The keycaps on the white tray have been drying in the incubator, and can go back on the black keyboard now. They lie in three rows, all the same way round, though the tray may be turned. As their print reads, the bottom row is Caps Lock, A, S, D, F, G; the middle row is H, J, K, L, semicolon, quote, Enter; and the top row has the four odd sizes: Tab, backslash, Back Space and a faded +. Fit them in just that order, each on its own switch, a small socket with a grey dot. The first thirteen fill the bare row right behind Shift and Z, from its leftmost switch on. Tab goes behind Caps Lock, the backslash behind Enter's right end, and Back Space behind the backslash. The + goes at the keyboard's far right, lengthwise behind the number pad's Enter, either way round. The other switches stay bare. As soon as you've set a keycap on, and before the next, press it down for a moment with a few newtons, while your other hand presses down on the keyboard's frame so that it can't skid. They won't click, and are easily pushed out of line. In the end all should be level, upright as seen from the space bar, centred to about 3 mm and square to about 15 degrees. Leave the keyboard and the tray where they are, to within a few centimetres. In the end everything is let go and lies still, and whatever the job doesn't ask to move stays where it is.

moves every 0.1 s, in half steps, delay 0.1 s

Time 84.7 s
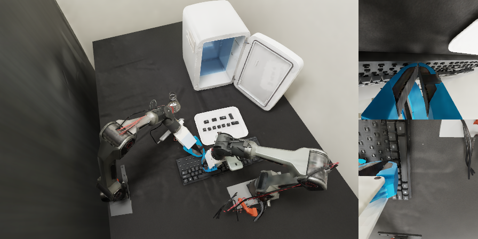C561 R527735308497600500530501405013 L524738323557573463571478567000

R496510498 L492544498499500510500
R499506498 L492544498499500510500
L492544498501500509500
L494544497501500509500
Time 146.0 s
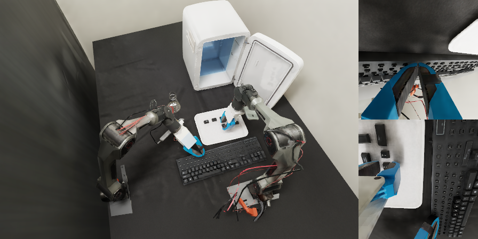C561 R556740365500600499523499403028 L524738323557573463571478567000

L492544498501500509500
L492544498501500509500
R500500500500500500481 L492544498501500509500
R500500500500500500481 L492544498499500510500
R500500500500500500491 L492544498499500510500
L492544498501500509500
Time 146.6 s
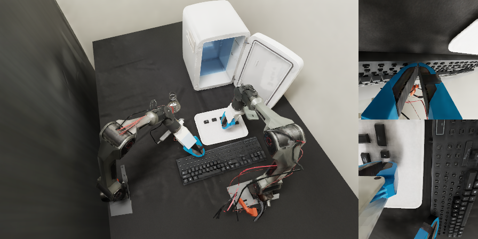C561 R556740365500600499523499403013 L524738323557573463571478567000

L492544498501500509500
L492544498501500509500
R500500500500500500505 L492544498499500510500
L492544498499500510500
R500478500503500501500 L492544498501500509500
R502456499508500502500 L492544498501500509500
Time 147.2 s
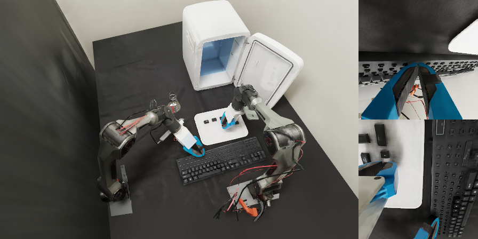C561 R556740365500600499523499403013 L524738323557573463571478567000

R498448476509498504500 L492544498501500509500
R496448454508498502500 L492544498499500510500
R492468410501496502500 L492544498499500510500
R485486379496494500500 L492544498501500509500
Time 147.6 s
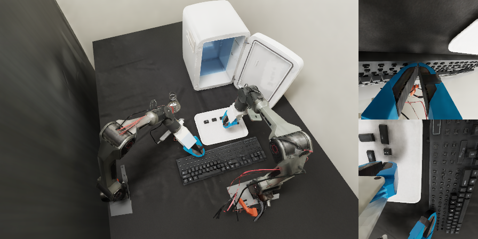C561 R556732361498600505523505403013 L524738323557573463571478567000

R481494363496494500500 L492544498501500509500
R480496361498494501500 L492544498501500509500
R482496362502496503500 L492546498499500510500
R483496364506496506500 L492546498499500510500
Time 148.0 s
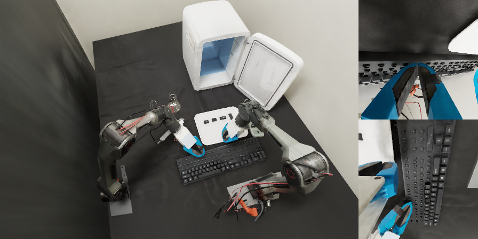C561 R553732338497600504528505404013 L524738323557573463571478567000

R487498378505496509500 L492546498501500509500
R490502395504496507500 L492544498501500509500
R492508426 L492544498499500510500
R493514448500502504500 L492546498499500510500
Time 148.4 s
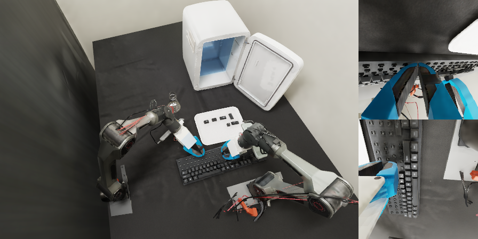C561 R550732319493600507530508405013 L524738323557573463571478567000

R498510473 L492544498501500509500
R499504491 L492544498501500509500
R497496502 L492546498501500509500
R495496503 L492544498499500510500
